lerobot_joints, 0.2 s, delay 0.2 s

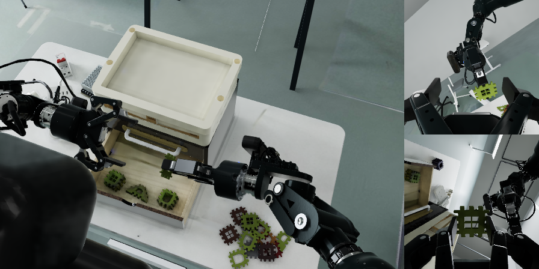R joints 91 -57 -19 99 -41 34 37, 309 -55 386, 1 96 -29, -30 28 91, 47. L joints -76 56 1 -102 -58 -44 26, 299 26 455, -1 -100 1, -82 1 -57, 88. Camera 7 -235 1115, 47 17 -86, 35 -94 0
{"right_j1.pos": 90.9, "right_j2.pos": -56.9, "right_j3.pos": -18.6, "right_j4.pos": 98.6, "right_j5.pos": -40.9, "right_j6.pos": 34.3, "right_j7.pos": 36.6, "right_grip.pos": 53, "left_j1.pos": -76.1, "left_j2.pos": 55.6, "left_j3.pos": 1.3, "left_j4.pos": -102.4, "left_j5.pos": -58.3, "left_j6.pos": -44.0, "left_j7.pos": 26.2, "left_grip.pos": 100}

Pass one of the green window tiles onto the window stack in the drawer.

{"right_j1.pos": 80.9, "right_j2.pos": -54.3, "right_j3.pos": -5.5, "right_j4.pos": 102.5, "right_j5.pos": -48.9, "right_j6.pos": 17.6, "right_j7.pos": 44.4, "right_grip.pos": 41, "left_j1.pos": -75.3, "left_j2.pos": 54.4, "left_j3.pos": -0.6, "left_j4.pos": -102.7, "left_j5.pos": -57.5, "left_j6.pos": -42.3, "left_j7.pos": 25.6, "left_grip.pos": 100}
